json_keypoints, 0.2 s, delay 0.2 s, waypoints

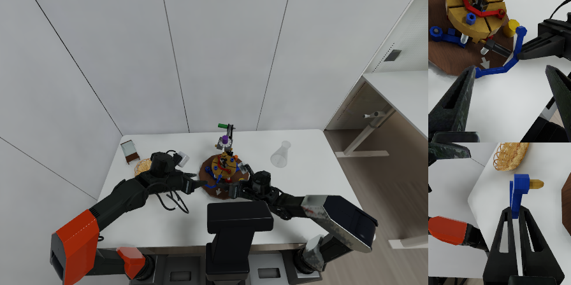R 238 7 162, 38 89 -24, 52 -42 -74, 6. L 237 80 220, 37 -72 -59, -64 -66 40, 64. Camera -75 21 831, 62 0 -79, -3 -100 -2
{"right": {"points": [192.5, -99.8, 191.1, 231.1, 12.9, 171.5, 244.9, 1.7, 152.0]}, "left": {"points": [192.4, 165.9, 290.1, 210.3, 52.0, 236.5, 264.3, 107.3, 203.1]}}

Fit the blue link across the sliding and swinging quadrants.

{"right": {"points": [230.8, -136.7, 174.4, 263.6, -21.1, 165.7, 270.5, -26.2, 147.7]}, "left": {"points": [197.0, 201.5, 263.3, 205.3, 73.1, 232.2, 290.9, 135.6, 197.3]}}
